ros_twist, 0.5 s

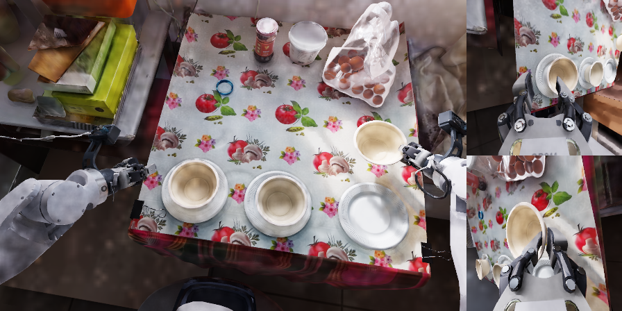R 586 -395 91, 65 27 -71, -14 -87 -47, 6. L 408 247 125, 61 -36 -71, 1 -89 46, 45. Camera 181 -11 845, 38 7 -92, 17 -99 0

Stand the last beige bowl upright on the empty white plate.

right_twist: {linear: {x: -0.222, y: -0.007, z: 0.010}, angular: {x: -0.02, y: 0.02, z: 0.01}}
right_gripper: {position: 0.004}
left_twist: {linear: {x: 0.000, y: 0.000, z: 0.000}, angular: {x: 0.00, y: 0.00, z: 0.00}}
left_gripper: {position: 0.046}
